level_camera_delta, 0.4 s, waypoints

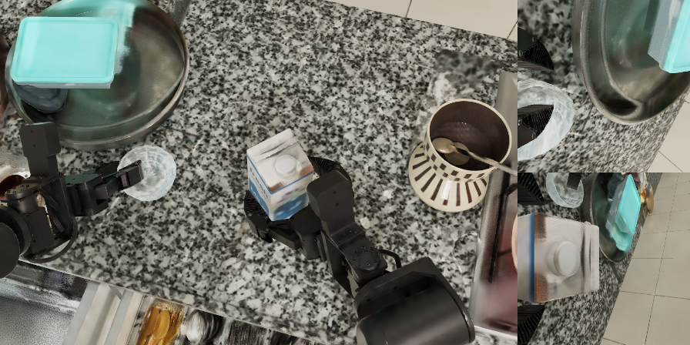R 29 919 401, -45 43 78, 87 1 50, 105. L -229 1031 461, 41 66 63, 90 -42 -15, 40. Camera 1062, 0 91 40, 100 0 0

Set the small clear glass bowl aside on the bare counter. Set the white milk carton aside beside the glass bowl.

R502501500500500500500 L500500501499501501500
